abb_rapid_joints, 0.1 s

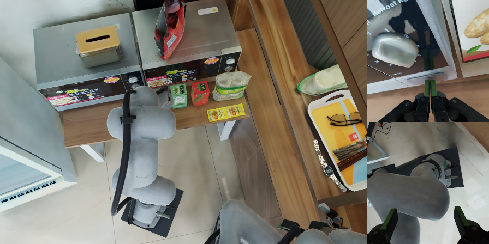R joints -20 -78 -27 -139 -8 55 -12, 18 -332 447, 3 35 -94, -24 -91 -35, 86. L joints 5 16 17 -148 150 140 -148, 454 476 63, 57 61 -54, 51 -79 -36, 0. Camera -111 11 1589, 32 12 -94, 35 -94 0
T_ROB_R: MoveAbsJ [-19.6,-78.2,-26.6,-138.6,-7.9,55.0,-11.6], vmax, fine, tool0;
T_ROB_R: g_MoveTo 85.6;
T_ROB_L: MoveAbsJ [5.1,16.3,16.9,-147.8,150.3,139.8,-148.0], vmax, fine, tool0;
T_ROB_L: g_MoveTo 0.1;

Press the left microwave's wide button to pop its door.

T_ROB_L: MoveAbsJ [8.7,19.6,14.2,-143.3,150.6,142.7,-147.8], vmax, fine, tool0;
T_ROB_L: g_MoveTo 0.2;
